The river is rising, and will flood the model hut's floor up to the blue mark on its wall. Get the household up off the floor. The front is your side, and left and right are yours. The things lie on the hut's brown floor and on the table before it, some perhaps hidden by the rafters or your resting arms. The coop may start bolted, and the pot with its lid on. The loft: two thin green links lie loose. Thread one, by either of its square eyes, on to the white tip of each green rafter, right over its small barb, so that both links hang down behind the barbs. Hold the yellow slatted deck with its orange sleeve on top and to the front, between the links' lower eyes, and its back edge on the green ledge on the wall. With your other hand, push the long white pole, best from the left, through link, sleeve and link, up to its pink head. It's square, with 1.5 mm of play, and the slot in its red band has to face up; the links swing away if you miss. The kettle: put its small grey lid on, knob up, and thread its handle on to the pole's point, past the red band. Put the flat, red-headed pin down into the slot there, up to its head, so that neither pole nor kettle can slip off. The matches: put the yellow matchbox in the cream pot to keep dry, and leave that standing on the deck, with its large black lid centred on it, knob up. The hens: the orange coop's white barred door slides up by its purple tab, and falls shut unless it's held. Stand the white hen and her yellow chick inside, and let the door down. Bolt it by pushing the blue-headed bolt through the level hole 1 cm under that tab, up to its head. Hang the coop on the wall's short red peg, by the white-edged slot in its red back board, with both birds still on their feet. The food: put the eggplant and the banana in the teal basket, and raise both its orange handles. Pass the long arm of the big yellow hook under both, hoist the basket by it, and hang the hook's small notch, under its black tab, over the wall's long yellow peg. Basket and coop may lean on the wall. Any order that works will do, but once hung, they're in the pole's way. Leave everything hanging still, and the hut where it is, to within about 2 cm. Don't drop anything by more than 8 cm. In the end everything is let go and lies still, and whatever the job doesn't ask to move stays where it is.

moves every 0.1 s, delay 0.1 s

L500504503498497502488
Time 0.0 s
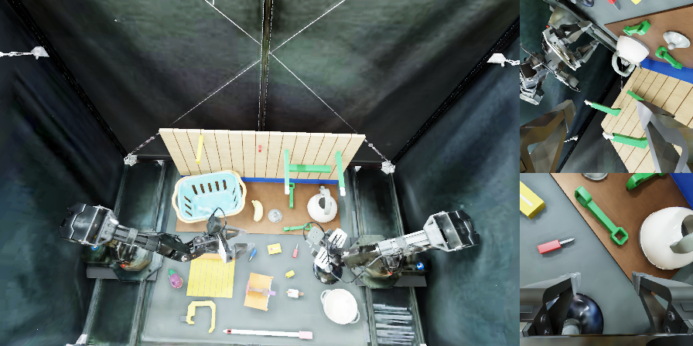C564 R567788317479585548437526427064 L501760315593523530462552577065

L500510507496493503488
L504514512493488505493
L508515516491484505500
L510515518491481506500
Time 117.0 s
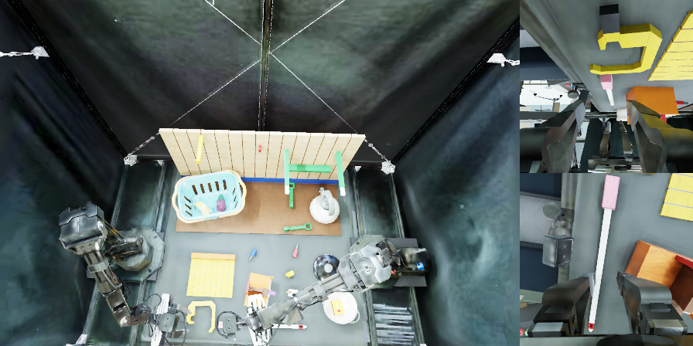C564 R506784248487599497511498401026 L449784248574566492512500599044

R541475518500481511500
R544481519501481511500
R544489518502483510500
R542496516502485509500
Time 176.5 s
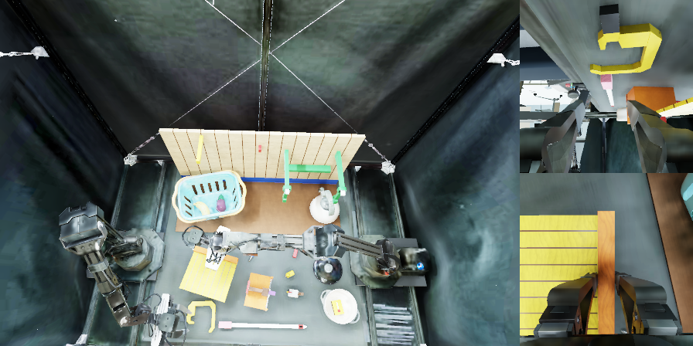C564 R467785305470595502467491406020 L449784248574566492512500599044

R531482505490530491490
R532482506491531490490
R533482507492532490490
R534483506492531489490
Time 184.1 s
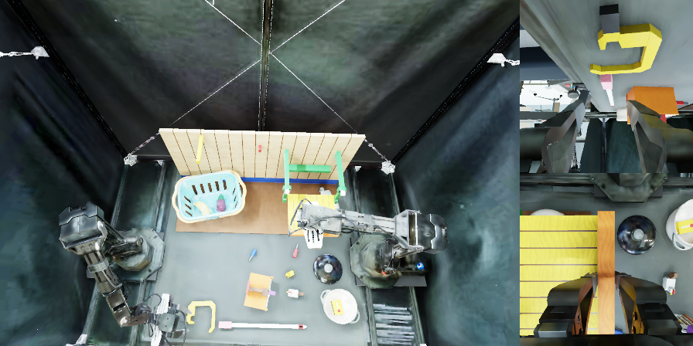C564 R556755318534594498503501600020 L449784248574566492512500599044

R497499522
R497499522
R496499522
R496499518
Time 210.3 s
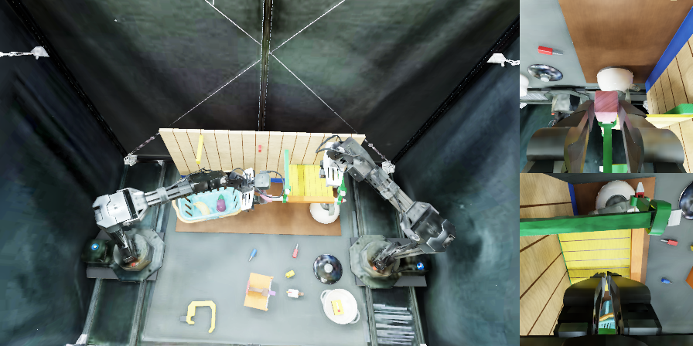C564 R563732364488599506512495599000 L515758350569573497503501600022

R541430524524509529500
R538437516524508523500
R531449510521507517500
R520468505514505511500
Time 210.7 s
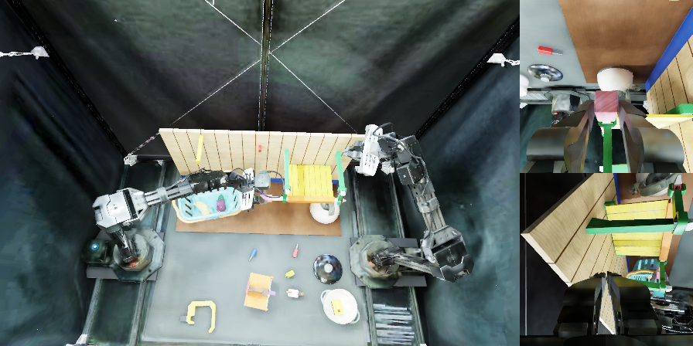C564 R577709372461586533525475594000 L515758350569573497503501600022

R509486503506503506500
R502499503501501502500
R500503503
R500504503
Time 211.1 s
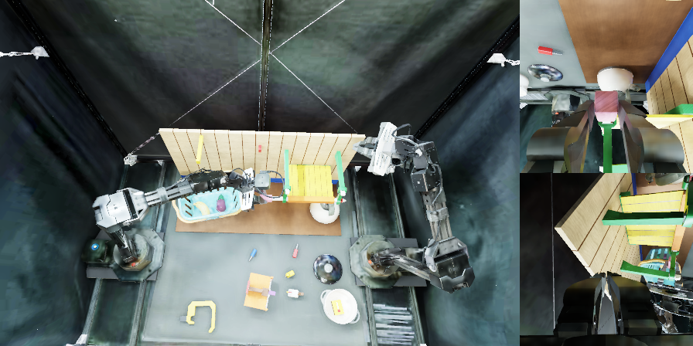C564 R581700372455578545531466589000 L515758350569573497503501600022

R500503503
R500503503
R500503503
R501503503
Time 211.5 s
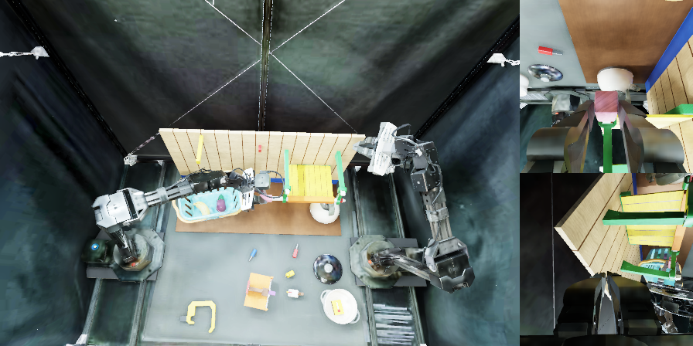C564 R581700372455577545531466589000 L515758350569573497503501600022

R501503503
R501502502
hold
hold
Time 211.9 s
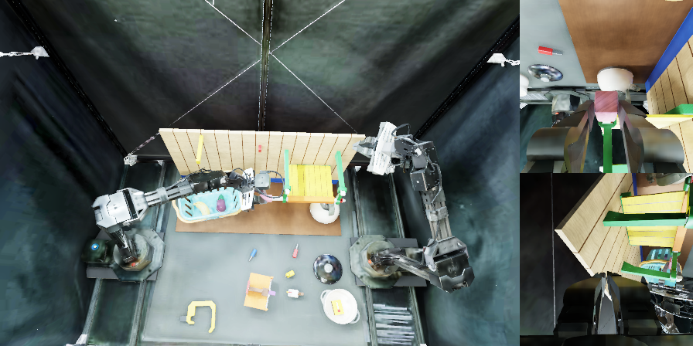C564 R582701373455578545531467589000 L515758350569573497503501600022

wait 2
R501504499
R503514495497501500500
R507527490494501499500
R510540484491502499500
R512551478489502499500
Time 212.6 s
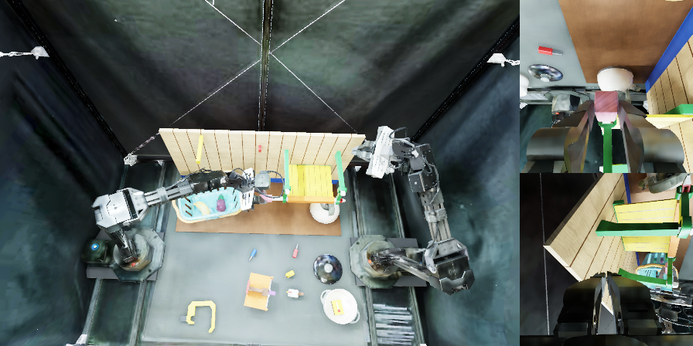C564 R582706372456580542531470590000 L515758350569573497503501600022

R514560473487502499500
R514564468486503499500
R514564465486503499500
R512560465486502500500
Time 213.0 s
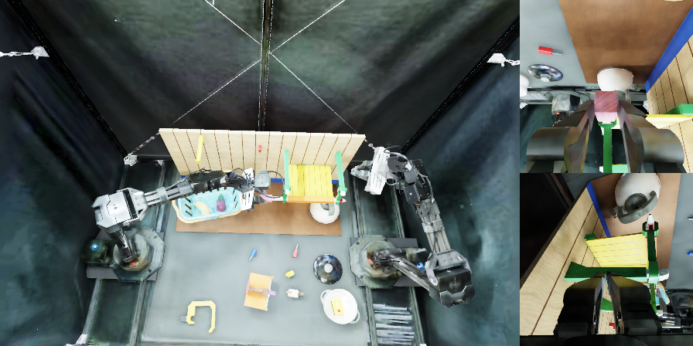C564 R588730361459587528534486593000 L515758350569573497503501600022

R510553468488502500500
R507542473490503500500
R504527481494502500500
R502513490497501501500
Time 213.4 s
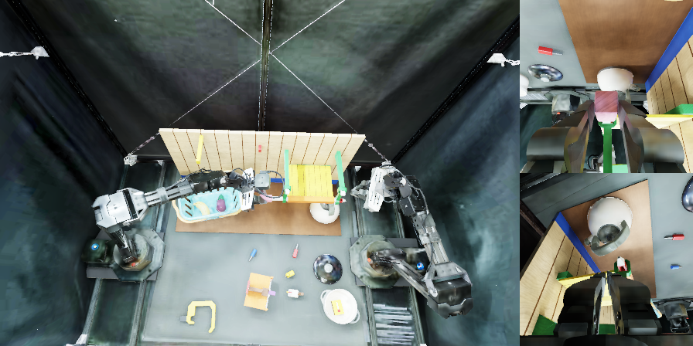C564 R591747352460590517536498593000 L515758350569573497503501600022

R501504497
hold
hold
hold
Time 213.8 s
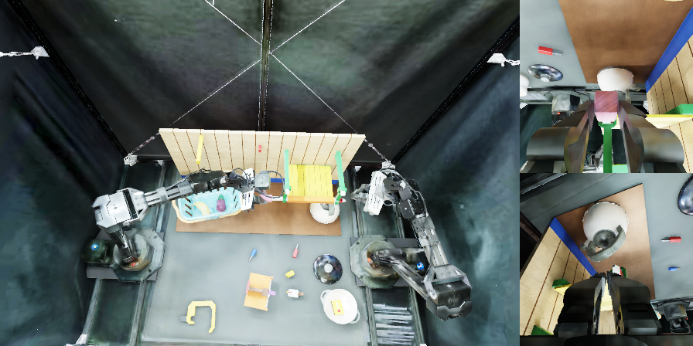C564 R592750350459590516537501593000 L515758350569573497503501600022

hold
hold
hold
hold
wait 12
